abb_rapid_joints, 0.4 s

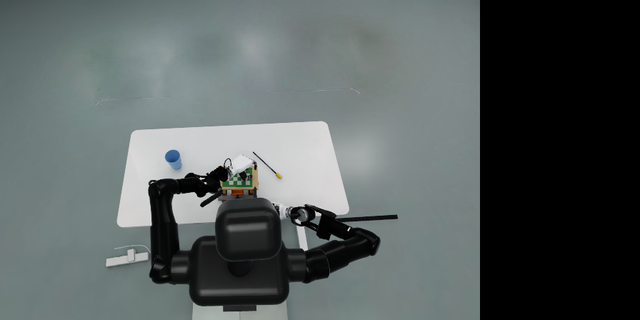R joints 33 -54 22 112 14 -13 -20, 301 -80 124, 50 86 12, 22 1 -98, 18, tips -45 124 183, -48 165 202, -49 123 148, -68 130 138, -88 137 128. L joints -90 9 26 -78 53 25 8, 447 -72 160, -15 -66 -73, 83 -48 26, 31, tips 36 110 189, 39 178 200, 43 125 148, 65 130 140, 85 134 133. Camera -90 -7 1309, 47 0 -88, -1 -100 0
T_ROB_R: MoveAbsJ [32.6,-53.9,22.3,112.3,14.1,-12.9,-20.2], vmax, fine, tool0;
T_ROB_R: g_MoveTo 17.8;
T_ROB_R: Set_thumb [-44.6,124.0,182.9];
T_ROB_R: Set_index [-48.0,165.4,202.1];
T_ROB_R: Set_middle [-49.2,123.4,148.5];
T_ROB_R: Set_ring [-68.3,130.0,137.7];
T_ROB_R: Set_little [-87.5,136.8,127.8];
T_ROB_L: MoveAbsJ [-90.5,9.2,25.8,-77.5,53.1,24.6,7.5], vmax, fine, tool0;
T_ROB_L: g_MoveTo 31.2;
T_ROB_L: Set_thumb [36.0,109.7,189.2];
T_ROB_L: Set_index [38.8,177.5,200.5];
T_ROB_L: Set_middle [43.3,125.0,147.7];
T_ROB_L: Set_ring [64.6,130.2,140.5];
T_ROB_L: Set_little [85.4,134.2,133.0];

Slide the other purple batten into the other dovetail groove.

T_ROB_R: MoveAbsJ [34.4,-52.3,22.6,109.1,14.6,-11.8,-22.3], vmax, fine, tool0;
T_ROB_R: g_MoveTo 0.0;
T_ROB_R: Set_thumb [-44.6,123.7,183.1];
T_ROB_R: Set_index [-48.0,165.6,202.2];
T_ROB_L: MoveAbsJ [-90.2,9.1,26.3,-77.5,52.9,23.9,7.8], vmax, fine, tool0;
T_ROB_L: g_MoveTo 29.4;
T_ROB_L: Set_thumb [36.1,110.3,189.1];
T_ROB_L: Set_index [38.8,178.0,200.5];
